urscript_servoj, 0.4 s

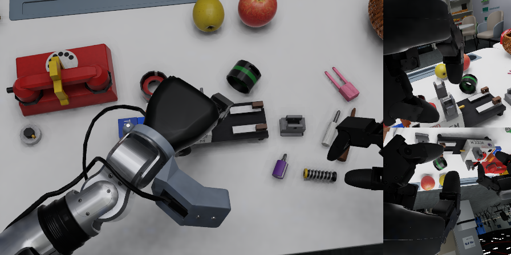R joints 30 -78 -9 -17 2 -38 -10, 195 -171 208, 10 57 -82, 66 57 48, 27, tips 4 66 127, 3 100 122, -41 42 60. L joints -32 39 -50 -23 48 21 -15, 273 -2 133, 16 -15 -98, -55 80 -21, 42, tips 3 -58 120, 0 -114 127, -40 -49 61. Camera 54 30 776, 34 -3 -94, -8 -100 0
servoj([0.5210, -1.3591, -0.1574, -0.2889, 0.0419, -0.6555, -0.1728]) # right
rq_move(182) # right
set_thumb([0.004, 0.066, 0.127]) # right
set_index([0.003, 0.100, 0.122]) # right
set_middle([-0.041, 0.042, 0.060]) # right
servoj([-0.5596, 0.6869, -0.8714, -0.3969, 0.8301, 0.3652, -0.2579]) # left
rq_move(143) # left
set_thumb([0.003, -0.058, 0.120]) # left
set_index([0.000, -0.114, 0.127]) # left
set_middle([-0.040, -0.049, 0.061]) # left

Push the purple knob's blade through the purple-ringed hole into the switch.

servoj([0.5210, -1.3593, -0.1574, -0.2889, 0.0420, -0.6545, -0.1725]) # right
rq_move(169) # right
set_thumb([0.004, 0.067, 0.127]) # right
servoj([-0.6559, 0.5227, -1.0558, -0.3126, 0.9933, 0.3164, -0.2655]) # left
rq_move(125) # left
set_thumb([0.004, -0.059, 0.120]) # left
set_index([0.000, -0.113, 0.127]) # left
